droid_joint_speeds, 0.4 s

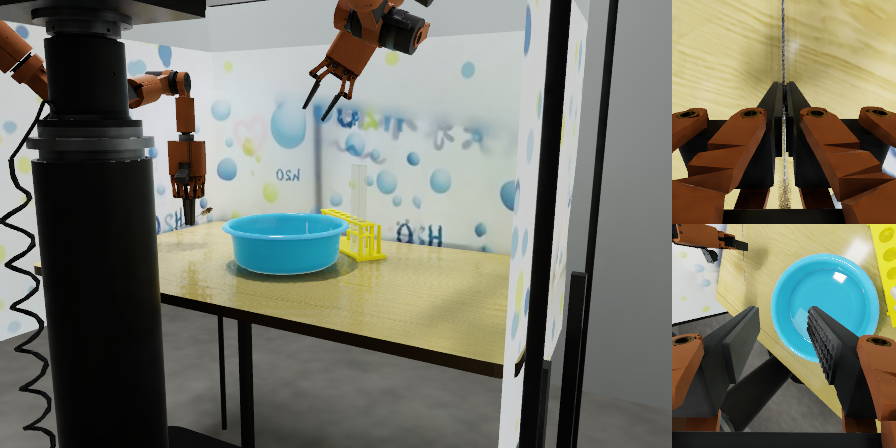R joints 165 -102 -72 -37 12 122 -14, 530 -56 326, -24 47 -85, 41 -74 -53, 39. L joints 49 110 59 71 35 -99 -1, 482 274 64, 0 1 -100, -38 92 1, 2. Camera -532 -668 308, 87 46 -19, 47 -88 0

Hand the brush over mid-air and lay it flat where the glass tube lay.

[0.00, 0.00, 0.01, 0.00, -0.01, 0.00, 0.00, 0.44, 0.07, -0.16, 0.20, -0.16, -0.25, 0.07, -0.17, 1.00]
